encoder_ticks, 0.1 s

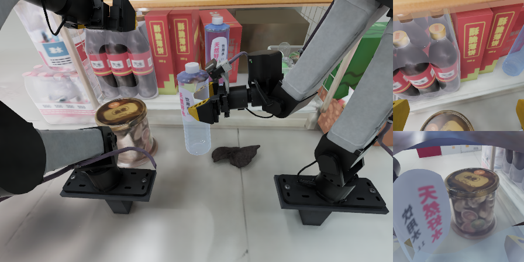R joints 39 89 17 56 -47 -7, 181 52 112, 5 98 -18, 99 -7 -9, 76. L joints 14 41 58 -51 23 14, 235 246 295, 85 -18 -50, -21 -98 0, 93. Camera -264 5 410, 74 8 -67, 8 -100 -4
2490,3066,2243,2689,1515,1972,76,2212,2513,2710,1473,2307,2209,93

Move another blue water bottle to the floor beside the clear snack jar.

2546,3165,2323,2748,1468,1950,36,2212,2513,2710,1473,2307,2209,94
